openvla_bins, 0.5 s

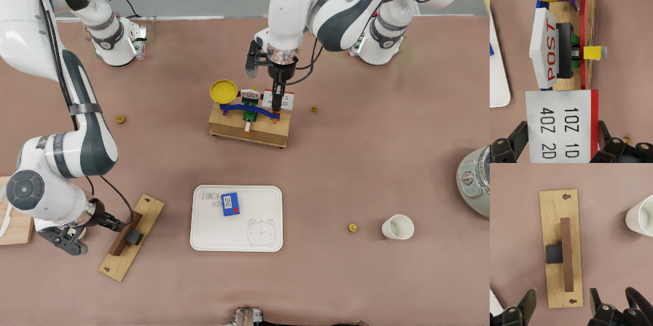R -383 161 872, 3 33 94, -90 -41 17, 60. L 102 -195 946, 1 50 86, 16 -85 50, 73. Camera 1050, -2 -33 -94

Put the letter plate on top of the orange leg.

128 128 128 128 128 128 182 129 128 128 131 129 128 102
